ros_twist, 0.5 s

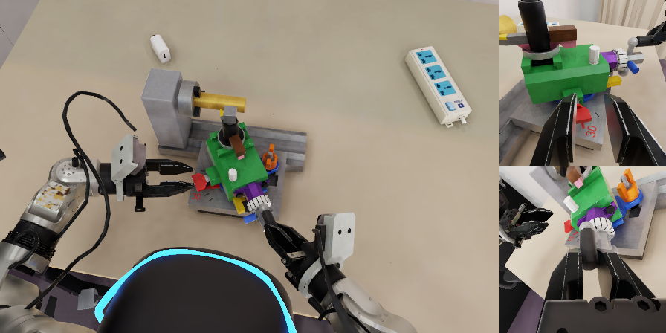R 246 -17 128, 57 76 -30, 48 -61 -63, 15. L 292 140 121, 39 -90 -21, -92 -40 3, 26. Camera 46 -38 710, 44 13 -89, 28 -96 0

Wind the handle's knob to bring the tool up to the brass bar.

right_twist: {linear: {x: 0.003, y: -0.004, z: -0.001}, angular: {x: 0.00, y: 0.00, z: 0.00}}
right_gripper: {position: 0.000}
left_twist: {linear: {x: 0.000, y: 0.000, z: 0.000}, angular: {x: 0.00, y: 0.00, z: 0.00}}
left_gripper: {position: 0.026}
